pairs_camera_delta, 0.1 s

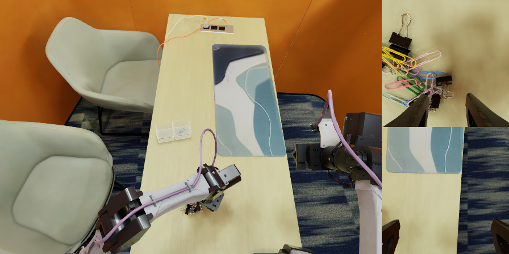R 346 79 654, -1 4 100, 100 -2 1, 90. L 51 267 828, -1 49 87, 88 43 -23, 35. Camera 899, 1 -50 -87

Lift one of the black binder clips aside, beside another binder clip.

R: position x=+0 y=+0 z=+0 | L: position x=-3 y=+4 z=+7 rotation rx=-0.6 ry=-0.8 rz=+0.1 grip=+1
